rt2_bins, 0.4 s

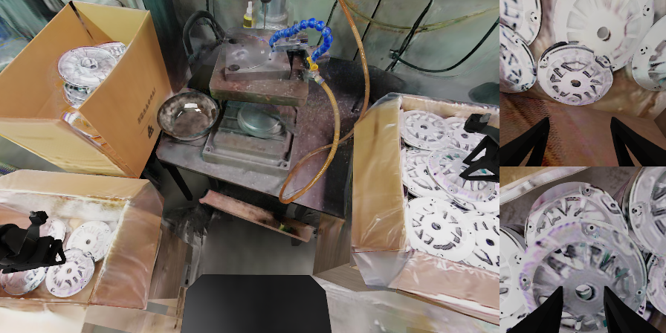R 464 -457 240, 12 19 -98, 82 -58 -1, 40. L 295 570 19, -14 3 -99, 18 -98 -5, 63. Base. Camera 218 25 668, 51 0 -86, 1 -100 0

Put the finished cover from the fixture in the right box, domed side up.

0 128 128 128 128 128 128 255 125 132 108 128 128 129 92 128 128 128
